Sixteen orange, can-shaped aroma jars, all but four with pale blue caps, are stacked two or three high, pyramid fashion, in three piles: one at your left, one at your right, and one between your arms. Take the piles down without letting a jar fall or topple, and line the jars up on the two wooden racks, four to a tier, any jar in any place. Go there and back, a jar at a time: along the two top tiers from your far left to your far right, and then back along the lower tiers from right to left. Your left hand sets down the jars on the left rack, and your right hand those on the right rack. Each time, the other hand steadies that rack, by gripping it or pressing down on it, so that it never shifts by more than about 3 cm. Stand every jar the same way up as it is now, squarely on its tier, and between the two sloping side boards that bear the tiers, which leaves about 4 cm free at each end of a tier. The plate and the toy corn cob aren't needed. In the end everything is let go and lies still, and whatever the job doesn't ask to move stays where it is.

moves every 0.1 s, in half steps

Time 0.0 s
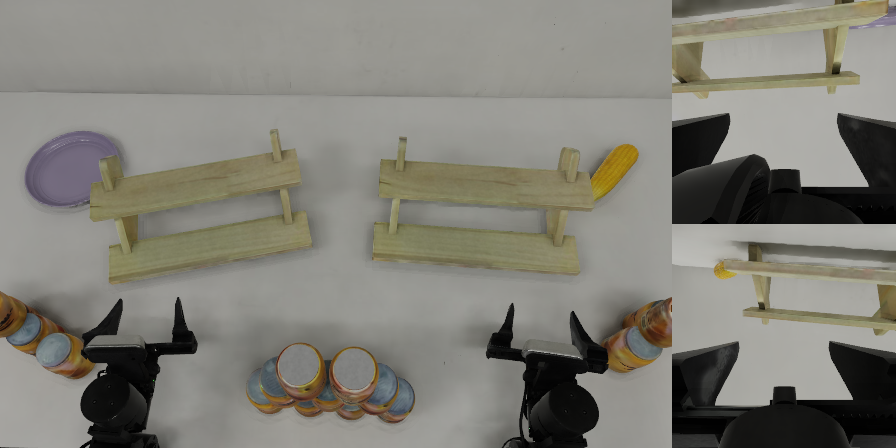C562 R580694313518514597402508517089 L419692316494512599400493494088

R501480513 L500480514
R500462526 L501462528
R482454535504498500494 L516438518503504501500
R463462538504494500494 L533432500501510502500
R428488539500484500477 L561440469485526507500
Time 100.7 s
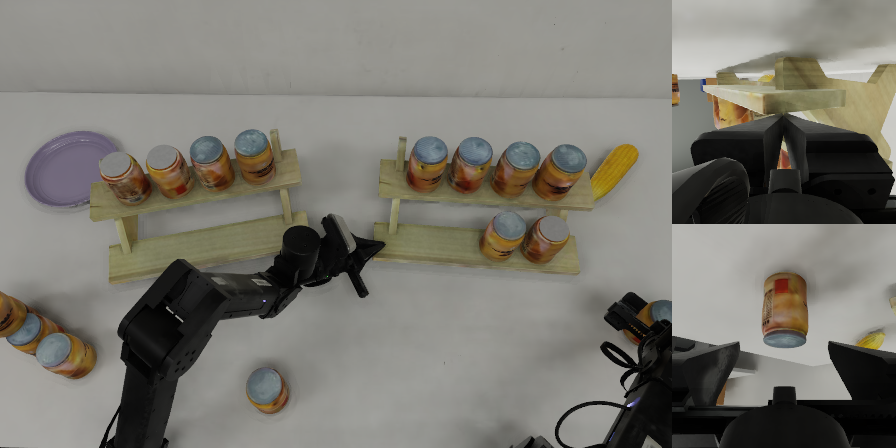C562 R628697305551573546432501573087 L518710350587525541457499591000

R518528517 L495524496494500506500
R529544527 L495524496494500506500
R537548531 L494524494493500507500
R534542531 L494524494493498507500
R531534526 L494526494494498506500
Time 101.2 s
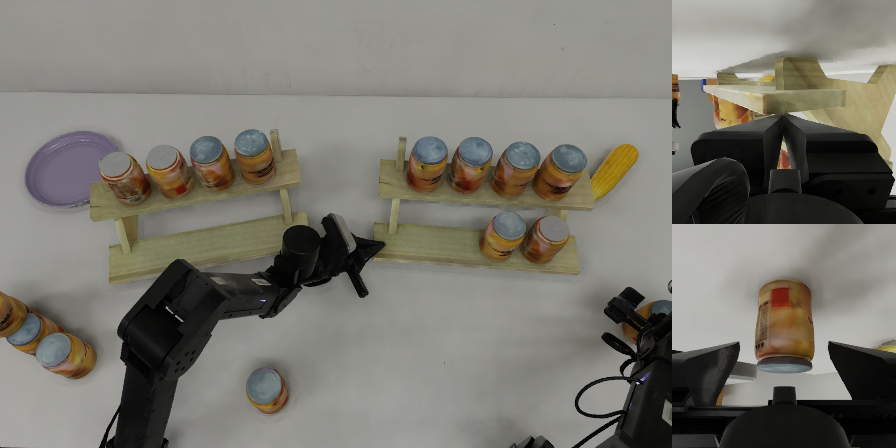C562 R635708311550573546432501573087 L518710350587526541458499591000

R521524518 L495524496494498506500
R515518512 L495524496494500506500
R509508506501500497460 L494524494493500507500
R504504502500500500460 L494524494494500506500
R502502499500500500471 L494524494494498506500
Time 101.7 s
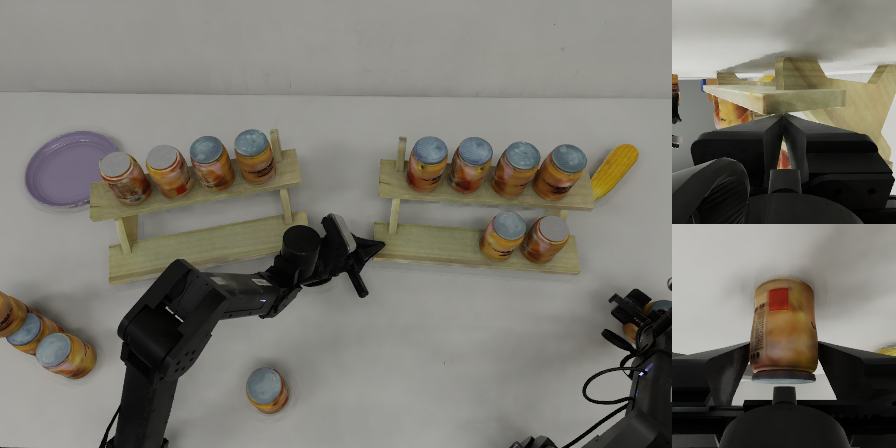C562 R637711313551572547432501573065 L518710350587526541458499591000

R501502497498500501480 L495524496494498506500
R501502497498500501480 L495524496494500506500
R501502497498500501480 L494524494494500506500
R497486495 L494524494493500507500
R490470492 L494524494494500506500
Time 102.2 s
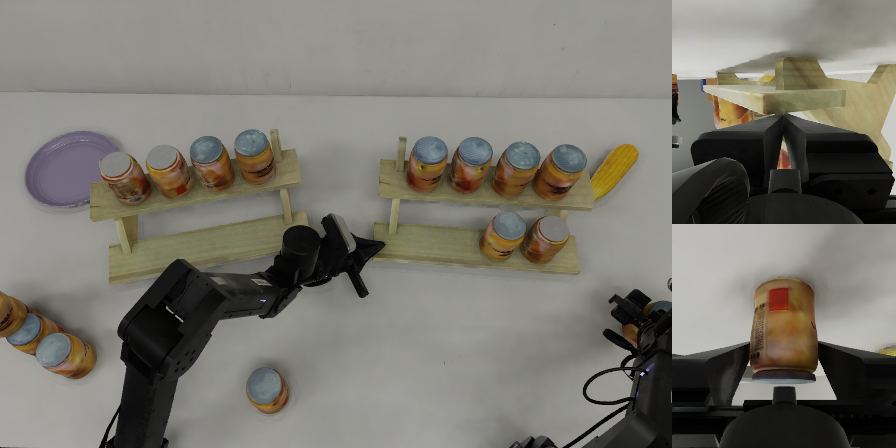C562 R636710312550574546432501573065 L518710350587526541458499591000

R463450490 L496524493494500506500
R442436494 L496524493494500506500
R409446494 L494524494494500506500
R387460494502500499490 L494524494494500506500
R375472494 L496524493494500506500
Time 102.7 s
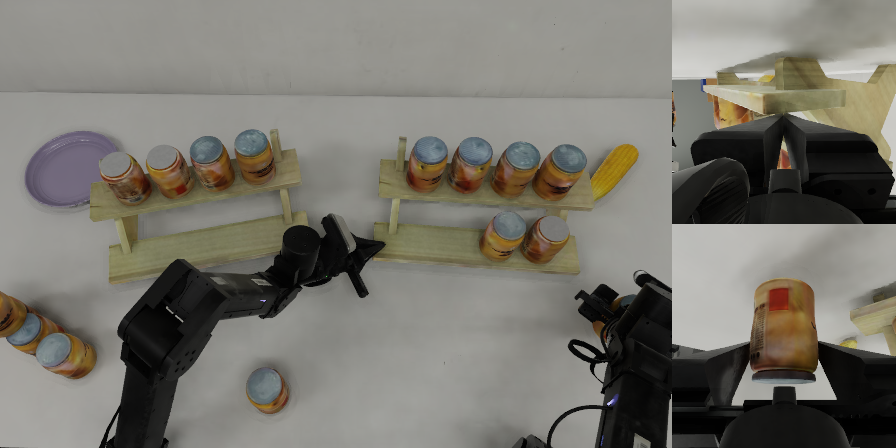C562 R614699312548573549428501569065 L518710350588526541458499591000

R378478495 L496524493494500506500
R383478503502508499490 L494524494494500506500
R387474513503508498490 L495524496494498506500
R392470531505508497490 L496524493494500506500
R395472541505510497490 L495524496494498506500
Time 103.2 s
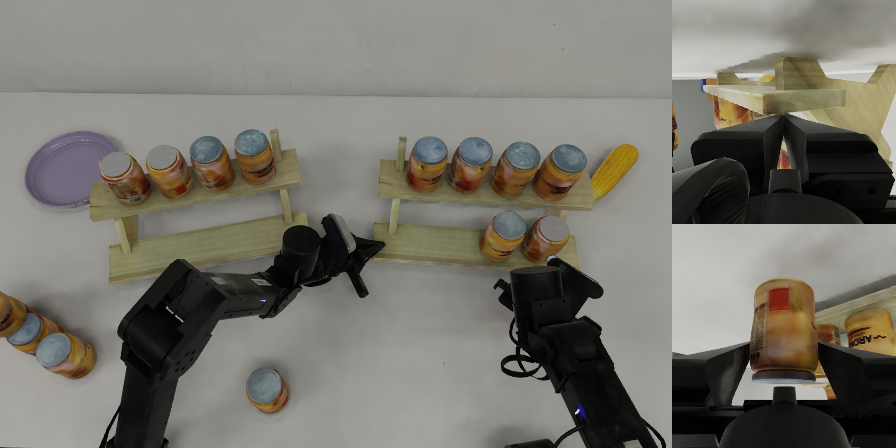C562 R585695316544575549425501566065 L518710350588526541458499591000

R401472553507510496490 L495524496494498506500
R407470562507510496490 L495524496494498506500
R415470571508508495490 L495524496494498506500
R420472575507506493490 L495524496494498506500
R434474571505506492490 L495524496494498506500
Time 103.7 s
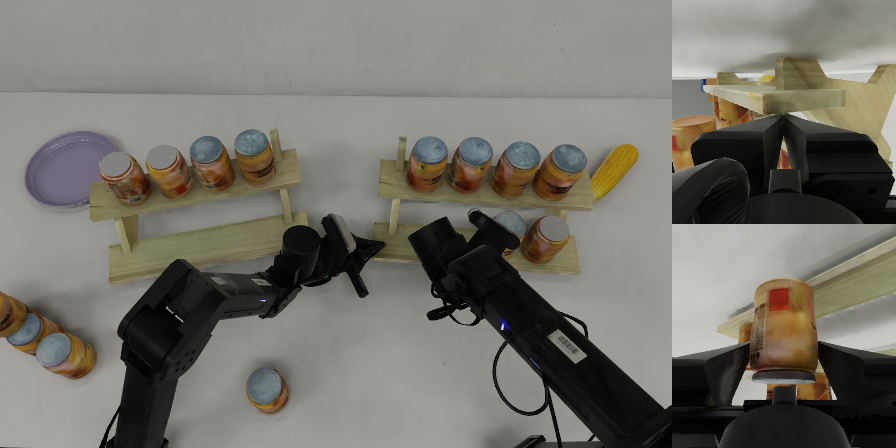C562 R558691332544575549425500566065 L518710350588526541458499591000

R443478567505504492490 L495524496494498506500
R470486562504504491490 L495524496494498506500
R493494559504504491490 L495524496494498506500
R523510552504502491490 L495524496494498506500
R542522547505502492490 L495524496494498506500
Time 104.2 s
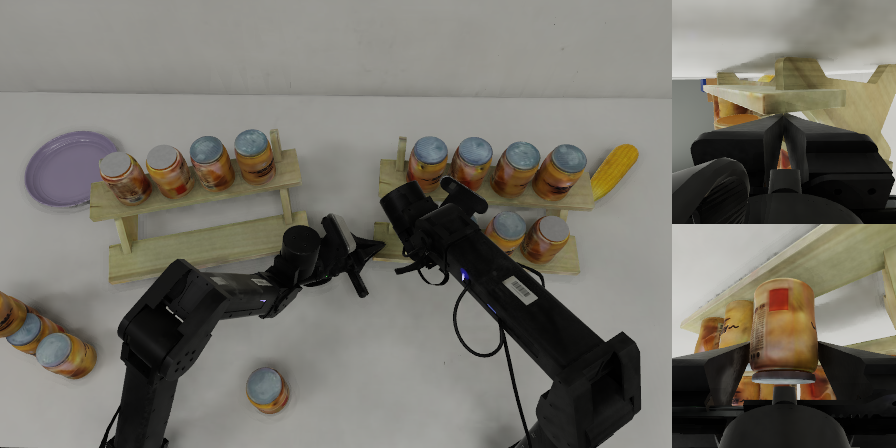C562 R550692347545575549426500567065 L518710350588526541458499591000

R535530532505500492490 L495524496494498506500
R517534520504500495490 L495524496494498506500
R505526511 L495524496494498506500
R503516508 L495524496494498506500
R505506504 L495524496494498506500
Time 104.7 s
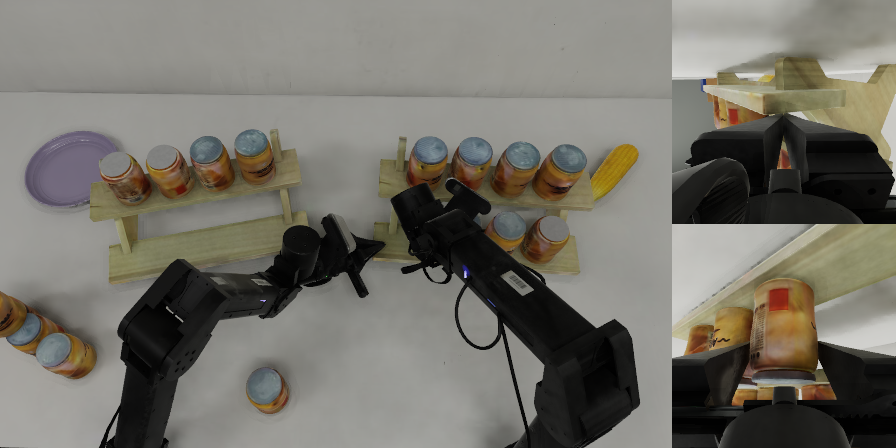C562 R554699352546573550426500567065 L518710350588526541458499591000

R504504500 L495524496494498506500
R503504498 L495524496494498506500
R503504498 L495524496494498506500
R503504498 L495524496494498506500
R503504498 L495524496494498506500
R503504498 L495524496494498506500
R503504498 L495524496494498506500
R503504498 L495524496494498506500
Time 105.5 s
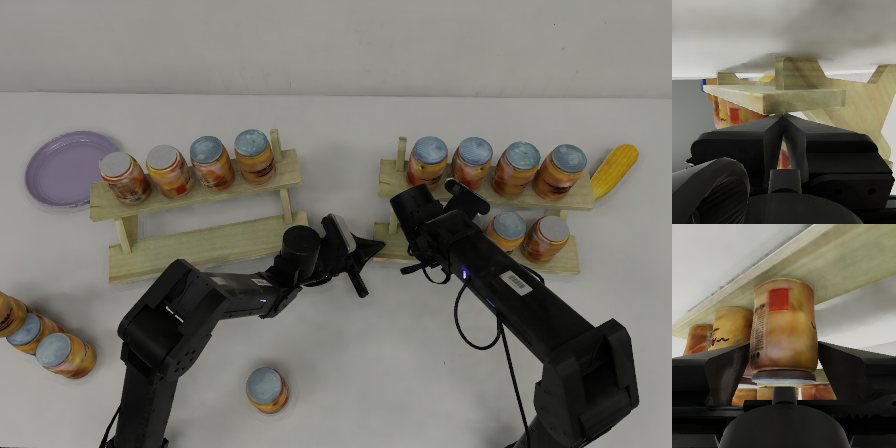C562 R554699352546573551426500567065 L518710350588526541458499591000

R503504498 L495524496494498506500
R503502498 L494524494494498506500
R503502498 L495524496494498506500
R503502498 L495524496494500506500
L495524496494500506500
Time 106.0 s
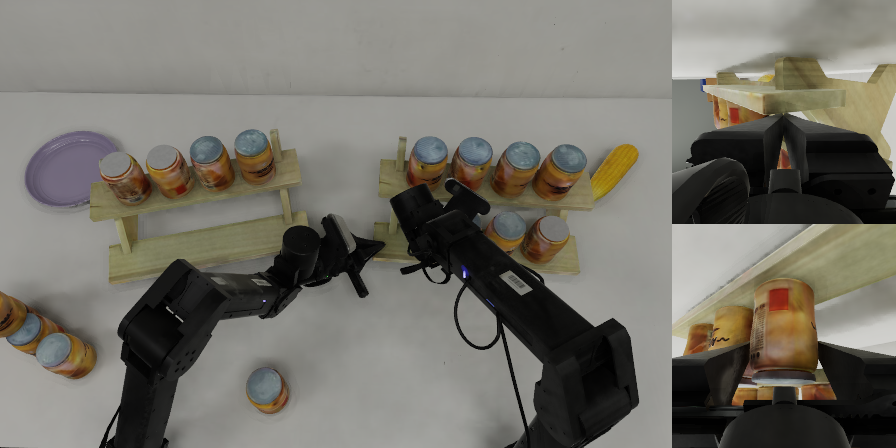C562 R554699352547572551426500567065 L518710350587525541458499591000

L494524494494500506500
L494524494493498507500
L495524496494498506500
L495524496494498506500
R499502498499500498514 L495524496494498506500
R499502498499500498514 L494524494494498506500
